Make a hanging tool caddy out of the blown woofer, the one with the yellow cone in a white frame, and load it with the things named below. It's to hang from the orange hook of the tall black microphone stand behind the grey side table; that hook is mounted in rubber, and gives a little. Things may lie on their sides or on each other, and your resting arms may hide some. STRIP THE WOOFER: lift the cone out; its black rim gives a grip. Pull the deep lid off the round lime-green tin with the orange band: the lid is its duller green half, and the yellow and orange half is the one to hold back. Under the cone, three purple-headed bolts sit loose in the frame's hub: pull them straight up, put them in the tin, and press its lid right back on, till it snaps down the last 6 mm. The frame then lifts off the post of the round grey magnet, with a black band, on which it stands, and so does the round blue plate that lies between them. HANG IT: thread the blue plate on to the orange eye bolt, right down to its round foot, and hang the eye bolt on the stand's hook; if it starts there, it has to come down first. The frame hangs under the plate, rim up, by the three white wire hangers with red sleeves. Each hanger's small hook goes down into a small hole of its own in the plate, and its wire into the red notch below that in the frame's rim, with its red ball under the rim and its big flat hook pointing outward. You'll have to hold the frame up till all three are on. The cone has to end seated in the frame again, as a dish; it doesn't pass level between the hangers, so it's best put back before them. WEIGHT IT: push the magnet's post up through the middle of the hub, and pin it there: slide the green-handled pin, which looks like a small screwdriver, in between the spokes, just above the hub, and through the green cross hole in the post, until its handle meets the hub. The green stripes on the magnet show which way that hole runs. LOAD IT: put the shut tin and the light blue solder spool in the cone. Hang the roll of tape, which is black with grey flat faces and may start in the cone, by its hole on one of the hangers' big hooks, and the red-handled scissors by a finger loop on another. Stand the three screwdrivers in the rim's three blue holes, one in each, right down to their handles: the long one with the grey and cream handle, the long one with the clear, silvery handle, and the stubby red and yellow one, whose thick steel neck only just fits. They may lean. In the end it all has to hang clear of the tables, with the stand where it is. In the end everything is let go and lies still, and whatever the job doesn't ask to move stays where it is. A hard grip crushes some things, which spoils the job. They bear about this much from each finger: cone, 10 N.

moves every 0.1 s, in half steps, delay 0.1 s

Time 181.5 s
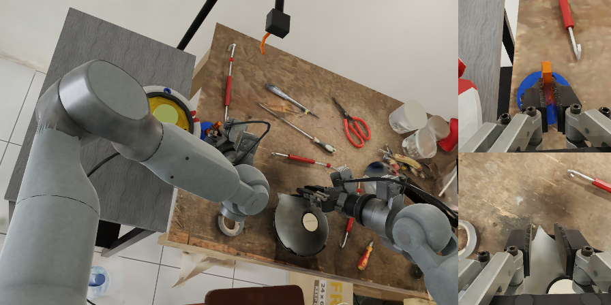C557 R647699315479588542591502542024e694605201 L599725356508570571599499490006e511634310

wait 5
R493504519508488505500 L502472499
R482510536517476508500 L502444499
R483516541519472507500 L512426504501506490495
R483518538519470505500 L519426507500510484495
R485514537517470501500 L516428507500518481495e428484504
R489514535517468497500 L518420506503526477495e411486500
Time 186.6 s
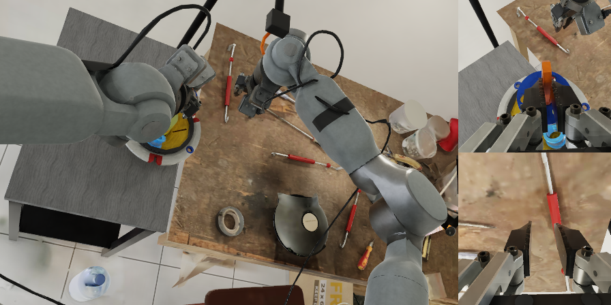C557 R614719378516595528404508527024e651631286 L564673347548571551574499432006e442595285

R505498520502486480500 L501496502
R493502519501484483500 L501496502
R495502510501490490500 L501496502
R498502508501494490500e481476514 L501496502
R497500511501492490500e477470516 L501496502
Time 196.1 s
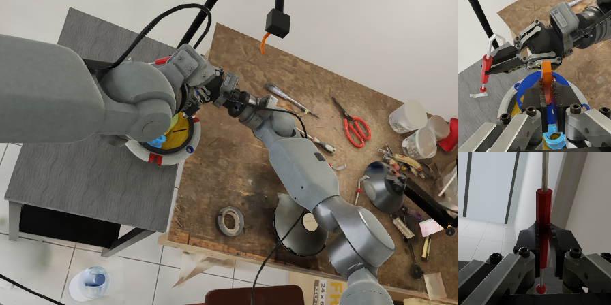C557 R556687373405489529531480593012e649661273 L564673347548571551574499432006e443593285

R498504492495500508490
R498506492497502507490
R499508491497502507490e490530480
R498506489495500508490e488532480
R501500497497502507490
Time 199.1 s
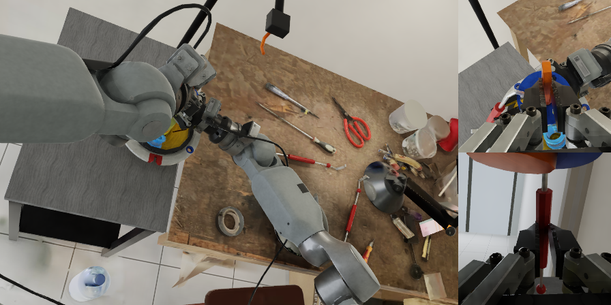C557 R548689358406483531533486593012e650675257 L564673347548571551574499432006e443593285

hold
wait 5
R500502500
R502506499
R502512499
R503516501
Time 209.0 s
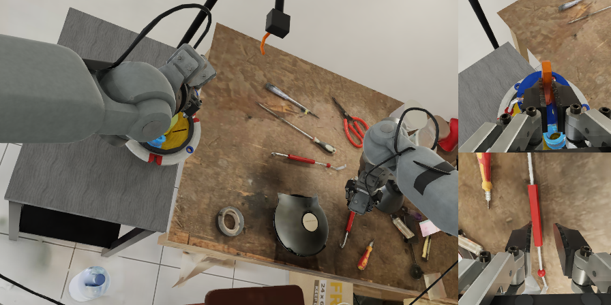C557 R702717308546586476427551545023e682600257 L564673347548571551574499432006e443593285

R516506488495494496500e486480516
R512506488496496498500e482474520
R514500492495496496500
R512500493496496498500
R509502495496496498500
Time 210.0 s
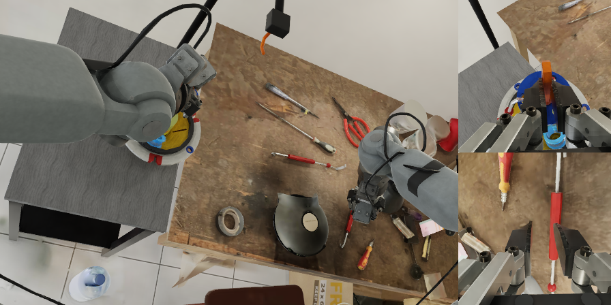C557 R707719304551582474426557536023e677595262 L564673347548571551574499432006e443593285

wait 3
R503520498
R506536494
R506538491
R507528496e486508520
R504522500e485502521
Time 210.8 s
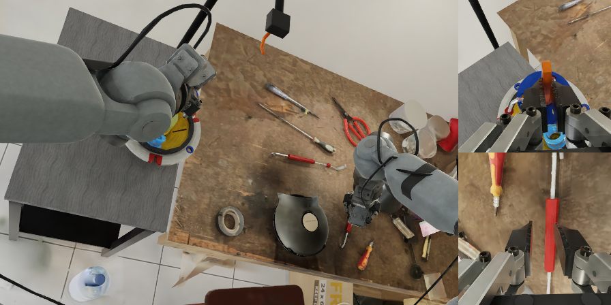C557 R708725302551582474426557536023e677597263 L564673347548571551574499432006e443593285

R508516498
R505512497
R503510498
R503510501
R504510500e488500514
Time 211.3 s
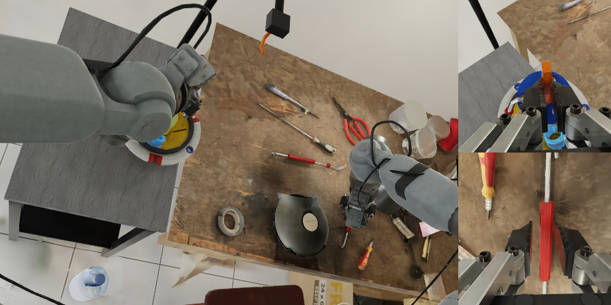C557 R709728302551582474426557536023e675598266 L564673347548571551574499432006e443593285

R504510500e487500517
R507508500
R505508501
R503504501499502498477
R501500502499502498477
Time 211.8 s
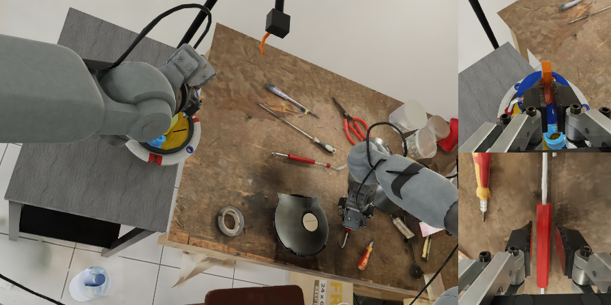C557 R709731302551582474426557536018e674599268 L564673347548571551574499432006e443593285

R502500503500500500486
R501500502500500500488
R501500502500500500488
R500500500502500499488
hold
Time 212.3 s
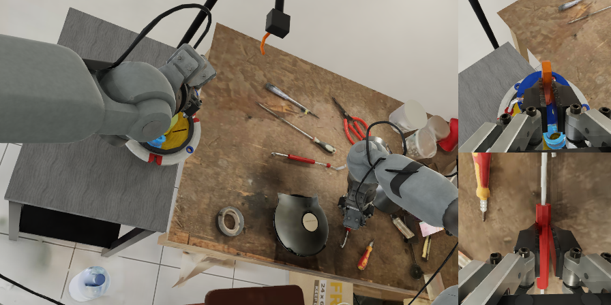C557 R710731302551582474426557536012e674599268 L564673347548571551574499432006e443593285

hold
hold
hold
R501472502
R501442502
R484422517505502501490
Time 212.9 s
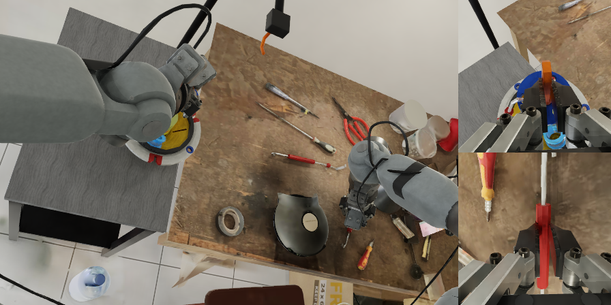C557 R710727302551582474427558536012e674596267 L564673347548571551574499432006e443593285

R469418526511504503490e495432477
R452420536520508509490e497428469
R443422542524512513490
R440434539526516519490
R440446536525516525490
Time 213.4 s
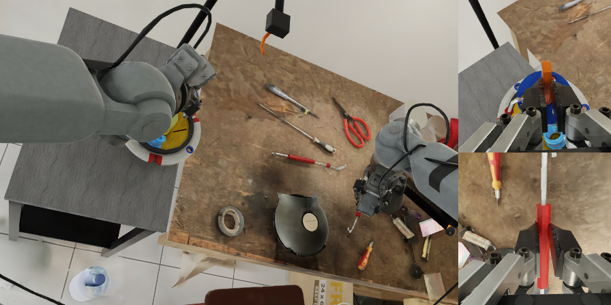C557 R699708309543589482426546550012e676582258 L564673347548571551574499432006e443593285

R441460534523516526490
R440468532523516526490
R439476527523518526490
R439480527521518527490
R438486526519516528490e517502462
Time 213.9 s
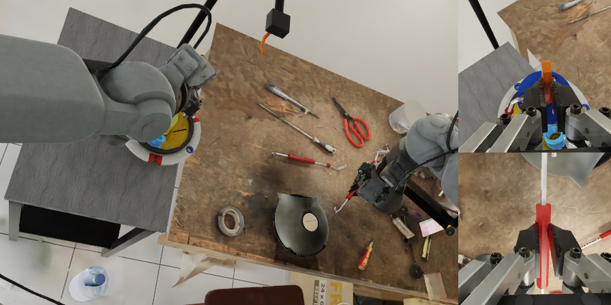C557 R684700316519598496429516568012e681579245 L564673347548571551574499432006e443593285

R438488526521518527490
R440492520519518528490
R436494518518518529490
R438494521518518529490
R437494520518518529490
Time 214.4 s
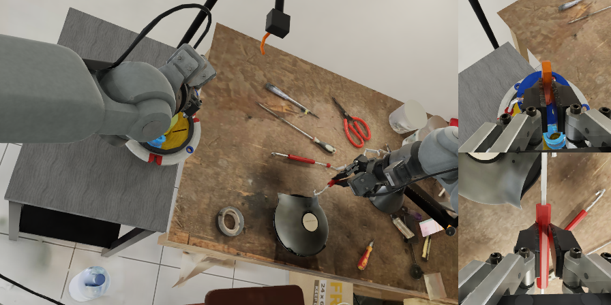C557 R668698322494599512441486580012e687583235 L564673347548571551574499432006e443593285

R439496519516518530490
R436494518514518531490
R440494518513518529490
R441496515513518529490
R440496513513518529490
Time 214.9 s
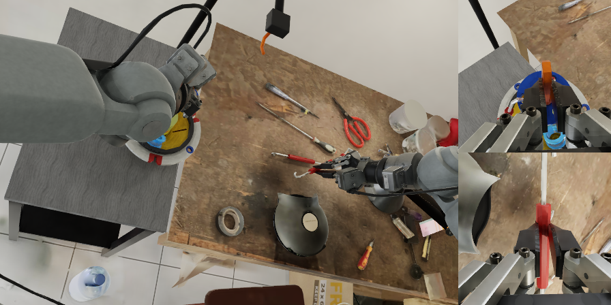C557 R652696327471591529463461584012e691591226 L564673347548571551574499432006e443593285

R439496511512518530490
R437494512512518530490
R439494511512518530490
R434492507510518531490
R433492506508518533490
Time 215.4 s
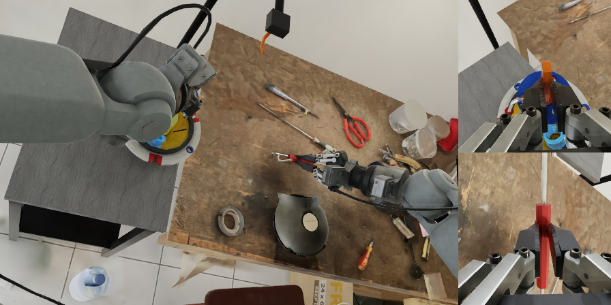C557 R637694332454576546491445583012e694599219 L564673347548571551574499432006e443593285

R432488504508518533490
R432488504507518531490
R429486499504518533490
R428484497502518534490
R430486493501518532490
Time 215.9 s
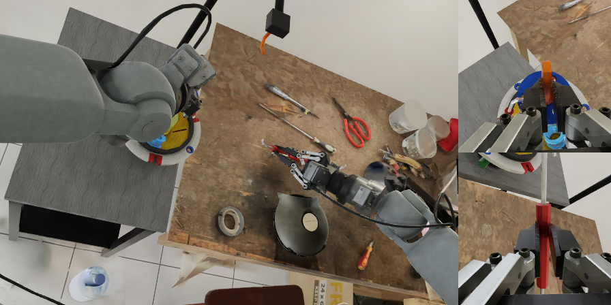C557 R620689334444557560523442578012e694604216 L564673347548571551574499432006e443593285

R429486492498518532490
R431486486494518532490
R431484483493518530490
R432486481491516531490
R430486477488514531490
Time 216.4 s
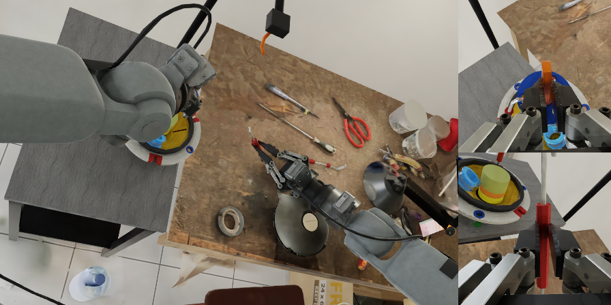C557 R605685332441542569553455572012e694605219 L564673347548571551574499432006e443593285

R432486476485516530490
R431484474484516531490
R430486473484512531490
R432488473481512530490
R432492473480512529490
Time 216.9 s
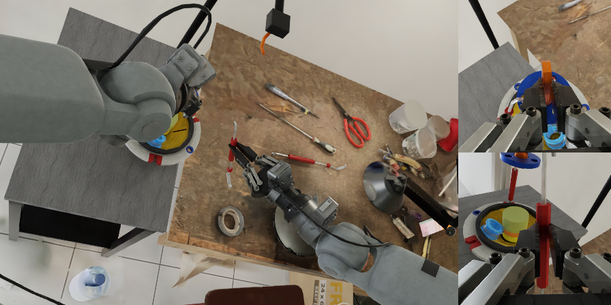C557 R589681328442536573573483566012e693605228 L564673347548571551574499432006e443593285

R431494472480512529490
R432504473477514528490
R432510476476514526490
R427518484479516522490
R432522492483518518490
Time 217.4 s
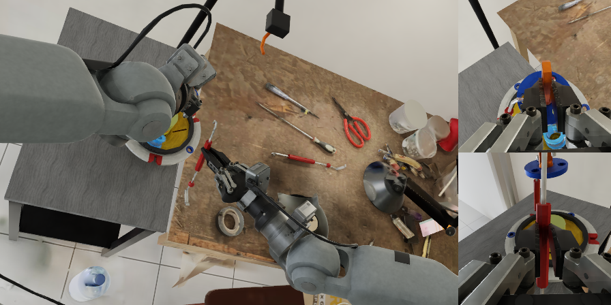C557 R574682323444536575583514555012e689607244 L564673347548571551574499432006e443593285

R445518491488512512490
R460514503494508509490
R468512517496508505490e475540539
R472512519498508504490e478542532
R479508515498506504490
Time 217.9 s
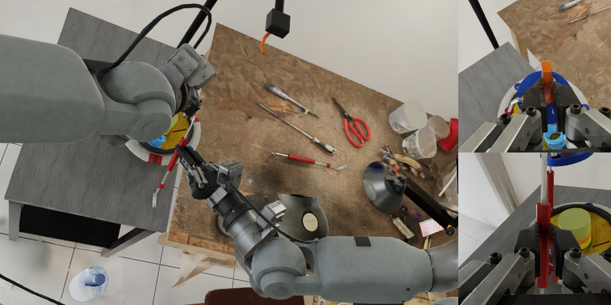C557 R563686325449538578586525544012e680615261 L564673347548571551574499432006e443593285

R486506516
R494502518
R496500516e502518496
R497500514e503520493
R498500513
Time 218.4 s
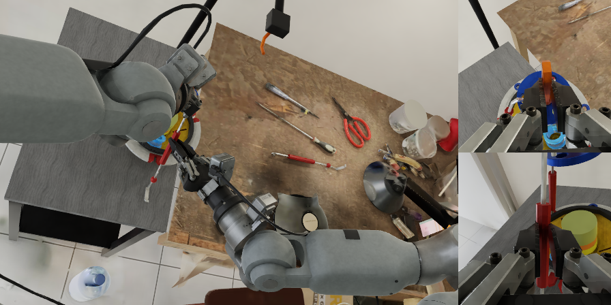C557 R560687328450538578587526543012e678619264 L564673347548571551574499432006e443593285

R500502512
R497502511
R497502511
R497500507
R498500504e501510497
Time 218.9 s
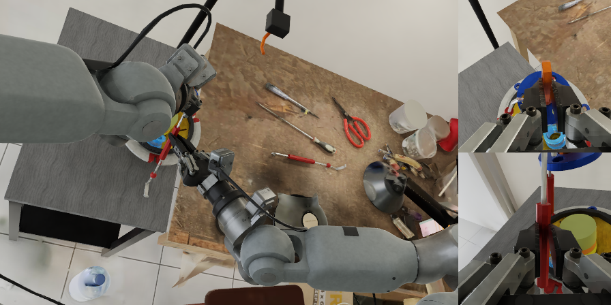C557 R560687330451538578587526542012e678620264 L564673347548571551574499432006e443593285

Re501510497
hold
hold
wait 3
R500500504
R501502509
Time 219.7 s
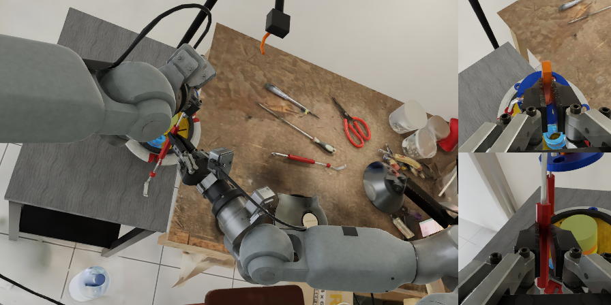C557 R560687331450538578587526542012e678621264 L564673347548571551574499432006e443593285

R503504512500498500490
R503504512
R503508510
R500514504
R498516501502500499490
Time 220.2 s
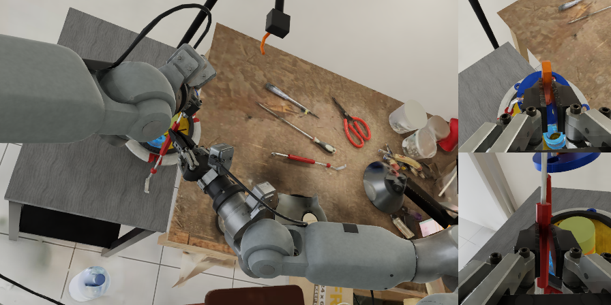C557 R560688333450538578586526543012e678622264 L564673347548571551574499432006e443593285

R499518498
R500514500504500500490e500520496
R502510503508500498490e501524495
R503508505508500498490
R502506503509500499490
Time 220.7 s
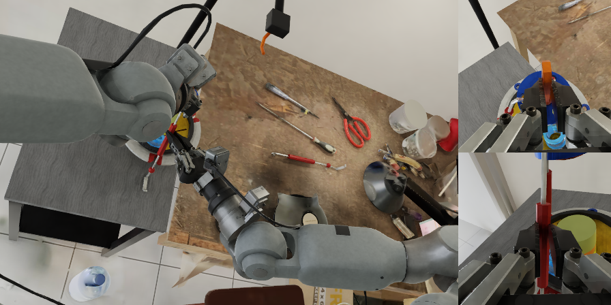C557 R560691333450534579586523545012e677626264 L564673347548571551574499432006e443593285

R502506503507502500490
R501510502504500500490
R499506503506500499490e500522493
R499506503507500500490e501526490
R501506502503502501514
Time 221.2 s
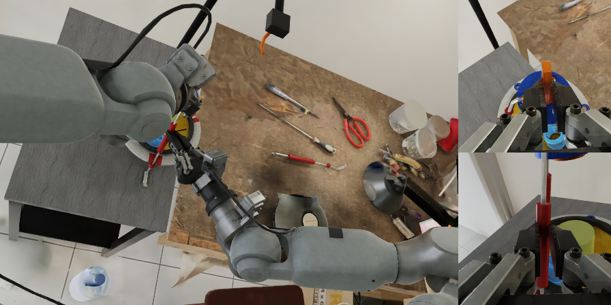C557 R560692334449529581586519547012e677629264 L564673347548571551574499432006e443593285

R504504502500502500513
R500498500500500500510
hold
hold
hold
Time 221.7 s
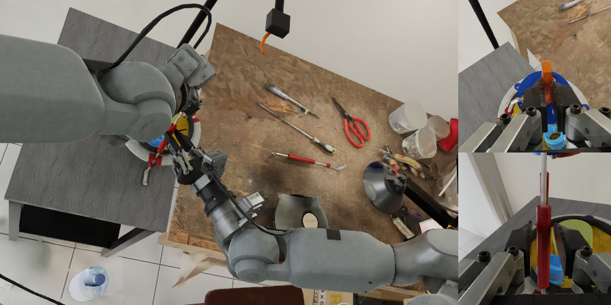C557 R560692335450528582587519546023e677631263 L564673347548571551574499432006e443593285

hold
R508496486
R513492476
R514494473
R507496484
R507496489e513508478
R507494489e513510476
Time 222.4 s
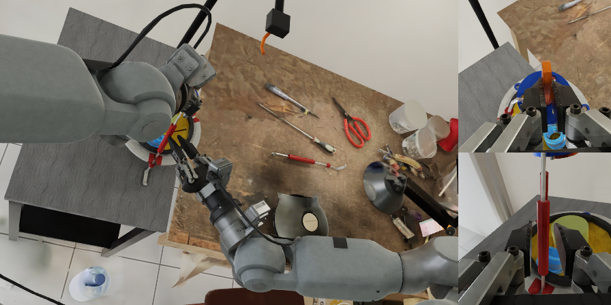C557 R563691330450528582587519546023e679630259 L564673347548571551574499432006e443593285

R508496486
R504496488
R504498491
R503500489
R503498489
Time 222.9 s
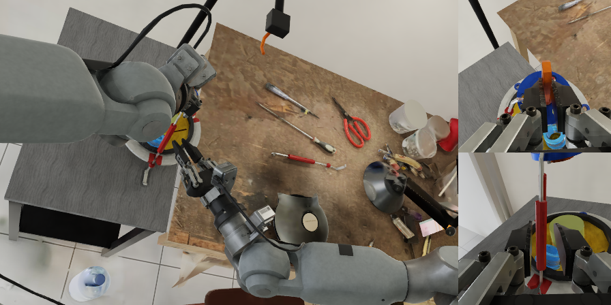C557 R564689328450528582587519546023e682630255 L564673347548571551574499432006e443593285

R505500490
R503500493e507508484
Re504508488
hold
hold
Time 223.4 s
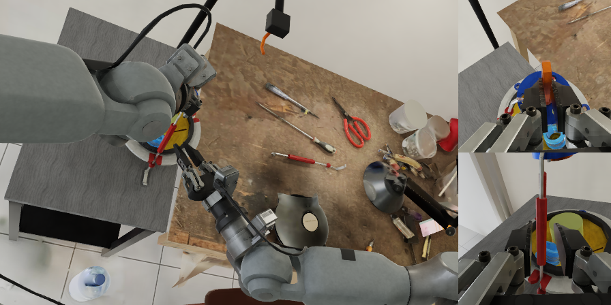C557 R565689326450528582587519546023e683630252 L564673347548571551574499432006e443593285

hold
R528508504500494488500
R556516511497490476500
R564514517498494478500
R560512517498492478500
R568520515498488473500
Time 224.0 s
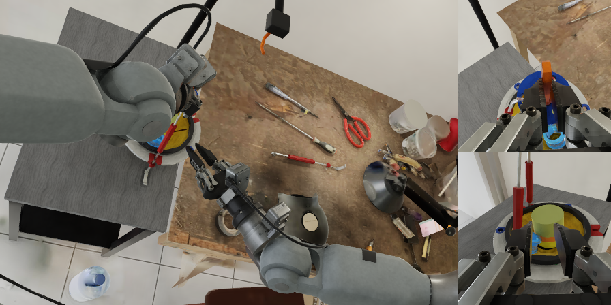C557 R574692327449537578585508552023e688623245 L564673347548571551574499432006e443593285

R564512520500492477500
R564514520498492478500
R566516516496488474500
R565512519498494478500
R561510519500492477500
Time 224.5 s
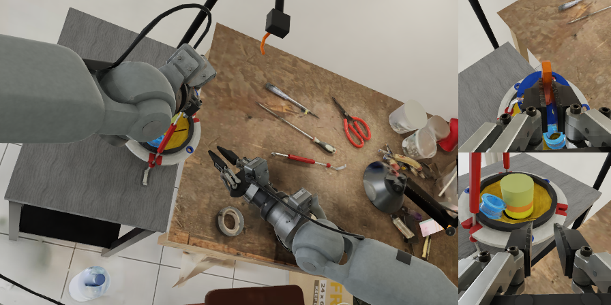C557 R589697331451550571579492561023e692615233 L564673347548571551574499432006e443593285

R566518516498488473500
R565514519498494478500
R564514520498494478500
R566516516499488475500
R564512520498492478500
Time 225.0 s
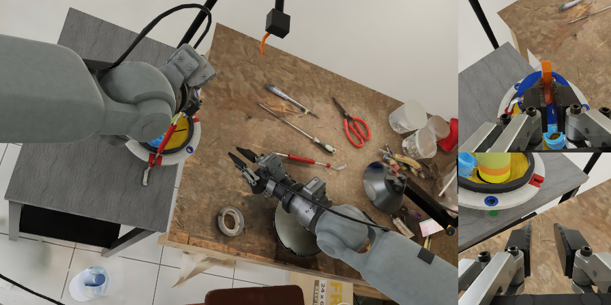C557 R603701333456562565569477569023e694612227 L564673347548571551574499432006e443593285

R565516519498494478500
R566516516498490473500
R563516515498492478500
R563512518498492478500
R570518516496490474500
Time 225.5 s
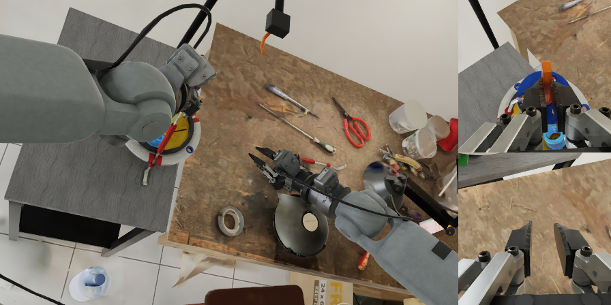C557 R618706336465572560556465575023e694610226 L564673347548571551574499432006e443593285

R562512516498492478500
R562514516498490478500
R565520514496488474500
R562514516498492478500
R560514515498492478500
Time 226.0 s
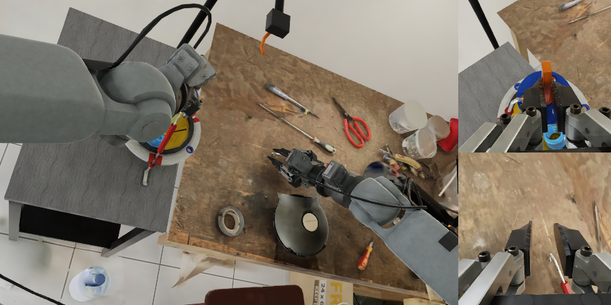C557 R634710339475580555540457581023e693608228 L564673347548571551574499432006e443593285

R568518515496490474500
R559516516498492478500
R562514516498490478500
R561518512497490476500e492480526
R559514516498492478500e492480526
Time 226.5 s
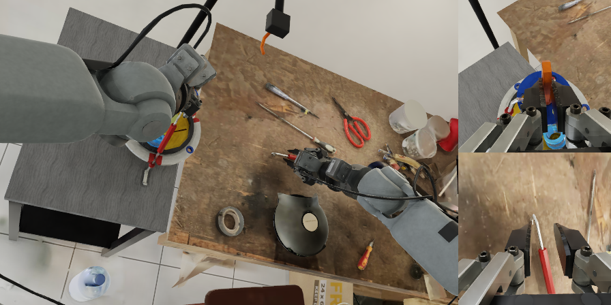C557 R649715342488585551522452585023e692605232 L564673347548571551574499432006e443593285

R533508508499494487500
R527506507498496489500
R527508507498496489500
R529506508498496489500
R525506506499496491500
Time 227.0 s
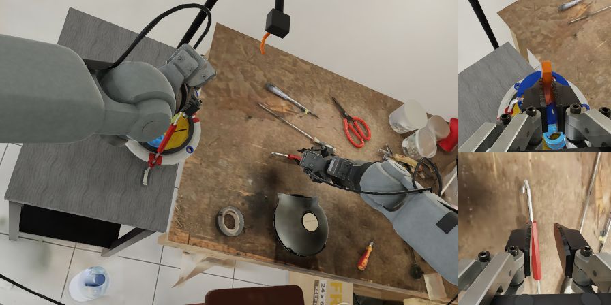C557 R657717344496587549512451587023e691603236 L564673347548571551574499432006e443593285

R518504506500496493500
R514504503499498494500
R512502504
R512500504500498496500
R514502503
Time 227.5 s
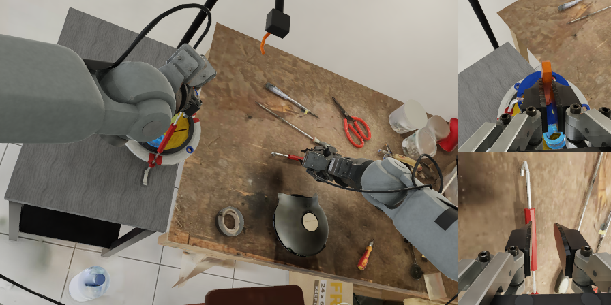C557 R661718345500587549507452587023e691602237 L564673347548571551574499432006e443593285

R509502504500498496500
R511504503
R505502501
hold
hold
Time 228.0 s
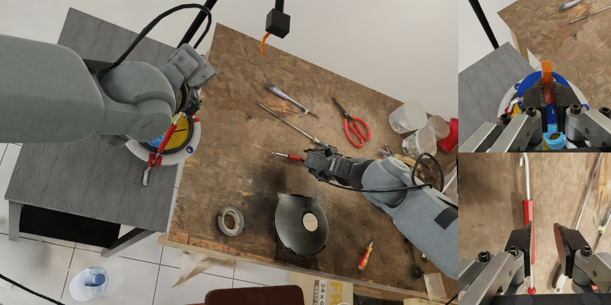C557 R663719346501587548506452587023e690602238 L564673347548571551574499432006e443593285

hold
R500520504499498498500
R501536506
R500538504
R502532503
R501524506
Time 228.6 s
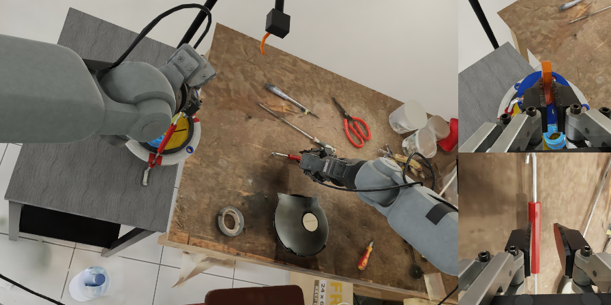C557 R664725347502588548504452588023e689603242 L564673347548571551574499432006e443593285

R501518506
R500512504
R498510504
R498510504
R499510505
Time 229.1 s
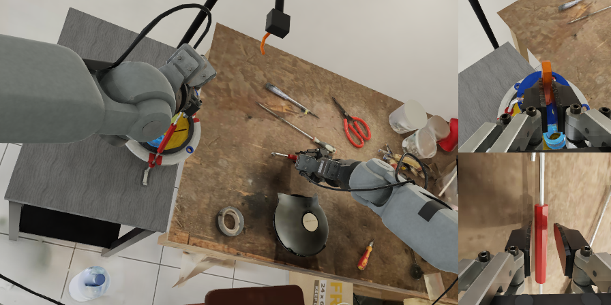C557 R664729347502588548504452588023e688605245 L564673347548571551574499432006e443593285

R500508504
R500508504
R499508503
R499504503501500502476
R499500503501500502476
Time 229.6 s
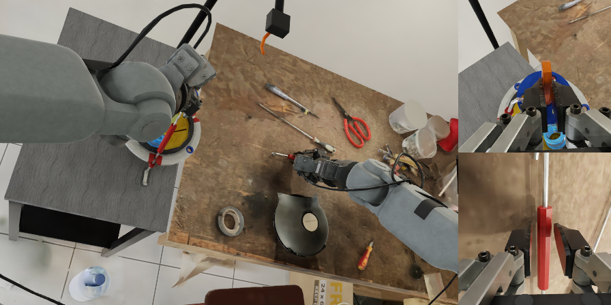C557 R664731348502588548504452588019e688605246 L564673347548571551574499432006e443593285

R499498503500500500486
R500500500500500500488
R500500500500500500488
R500500500500500500488
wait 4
R498472501
R498444501
R481430507497502507490
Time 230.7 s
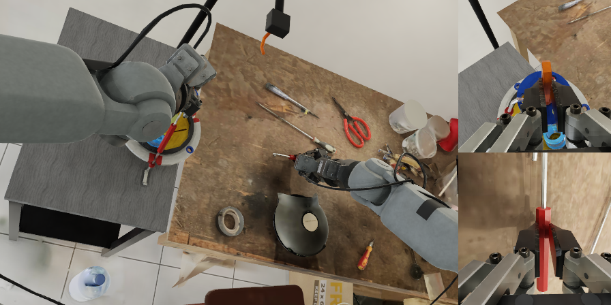C557 R664728348501588547504453588012e688604246 L564673347548571551574499432006e443593285

R461434505491502512490
R437436512483498518490
R423438519479494522490
R424438525481488523490
R434444522481486523490
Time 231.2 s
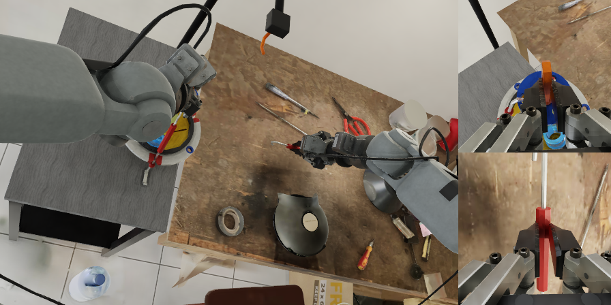C557 R649713348486593533508468594012e686599248 L564673347548571551574499432006e443593285

R436450518484486524490
R440452520488486526490
R443462514491486527490
R444466515495486526490
R460476511497490518490
